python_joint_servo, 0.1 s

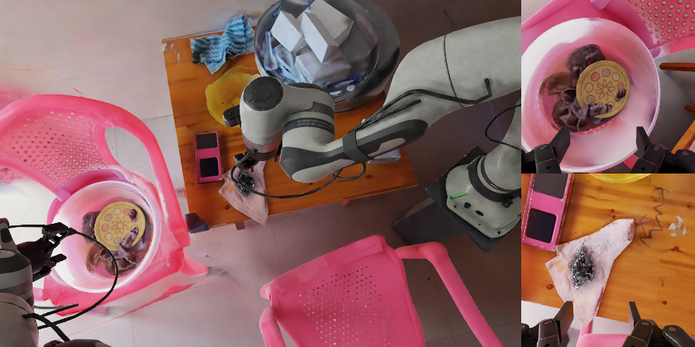R joints 51 18 -3 -112 2 131 61, 403 -16 162, 0 -1 -100, -25 -97 1, 62. L joints -15 18 26 -127 -51 137 26, 559 502 104, 17 -41 -90, 34 -83 44, 74. Camera 144 196 1090, 24 -19 -95, -62 -78 0
right.servo_j([0.899, 0.320, -0.050, -1.961, 0.030, 2.287, 1.067])
right.gripper.move(0.062)
left.servo_j([-0.265, 0.322, 0.446, -2.211, -0.898, 2.383, 0.461])
left.gripper.move(0.074)

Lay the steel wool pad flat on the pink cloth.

finish()
